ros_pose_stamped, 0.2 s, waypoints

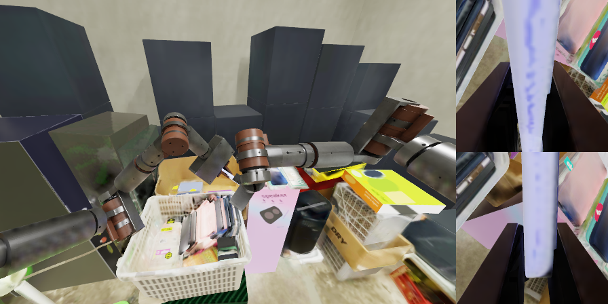R 573 -73 1034, 70 -7 -71, 55 -58 60, 9. L 624 1 1058, 36 -46 -81, 57 -59 58, 9. Base. Camera 147 -1 1416, 87 0 -49, 0 -100 0
right_pose: {position: {x: 0.5730, y: -0.0728, z: 1.0340}, orientation: {x: 0.827, y: 0.412, z: 0.323, w: 0.204}}
right_gripper: {position: 0.0092}
left_pose: {position: {x: 0.6240, y: 0.0013, z: 1.0577}, orientation: {x: 0.886, y: 0.348, z: 0.086, w: 0.293}}
left_gripper: {position: 0.0095}
base: {forward: 0.0000, left: 0.0000, turn_left: 0.000}

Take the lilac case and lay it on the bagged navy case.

right_pose: {position: {x: 0.5718, y: -0.0721, z: 1.0334}, orientation: {x: 0.829, y: 0.411, z: 0.322, w: 0.201}}
right_gripper: {position: 0.0026}
left_pose: {position: {x: 0.6235, y: 0.0005, z: 1.0573}, orientation: {x: 0.885, y: 0.351, z: 0.087, w: 0.294}}
left_gripper: {position: 0.0066}
base: {forward: 0.0000, left: 0.0000, turn_left: 0.002}
